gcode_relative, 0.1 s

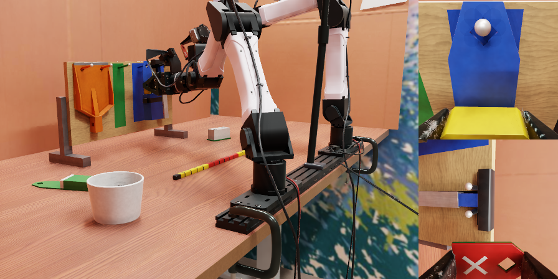R 504 -190 306, 87 32 -37, 39 2 92, 50. L 532 -45 199, 99 4 -10, 3 -100 -2, 52. Camera -320 965 277, 53 -83 -19, -84 -54 0

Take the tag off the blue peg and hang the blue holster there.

T1 G91 G1 X0.0 Y0.0 Z0.0 A0.0 B0.0 C0.0 S39.1
T2 G91 G1 X2.0 Y0.0 Z-1.5 A0.3 B0.0 C-0.1 S10.3
